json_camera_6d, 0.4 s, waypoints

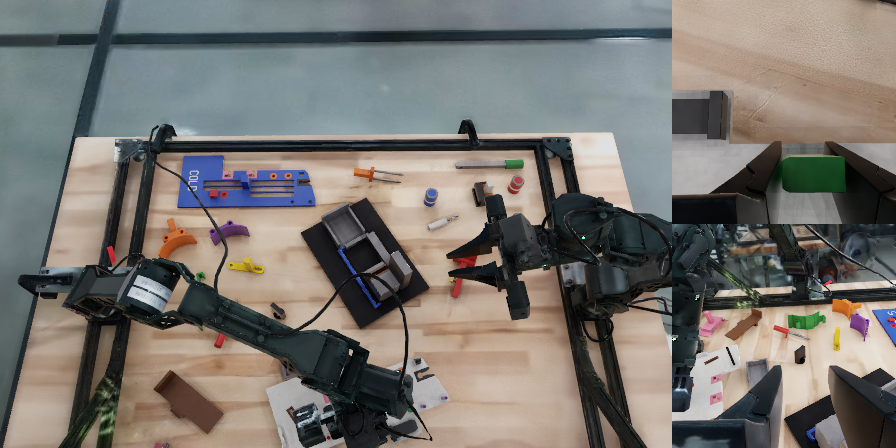R 184 61 842, -96 19 21, -6 -87 50, 24. L 42 341 917, 22 70 67, -93 35 -6, 22. Camera 1041, -1 -43 -90
{"right": {"position": [0.184, 0.061, 0.842], "rotation": [-0.279, -0.464, -0.841, -0.062, -0.865, 0.498], "gripper": 0.024}, "left": {"position": [0.042, 0.341, 0.917], "rotation": [0.278, 0.617, -0.736, -0.935, 0.350, -0.059], "gripper": 0.022}}

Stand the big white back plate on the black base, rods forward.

{"right": {"position": [0.112, 0.047, 0.853], "rotation": [-0.653, -0.524, -0.547, 0.063, -0.757, 0.650], "gripper": 0.024}, "left": {"position": [0.024, 0.247, 0.927], "rotation": [0.185, 0.890, -0.417, -0.929, 0.297, 0.221], "gripper": 0.001}}
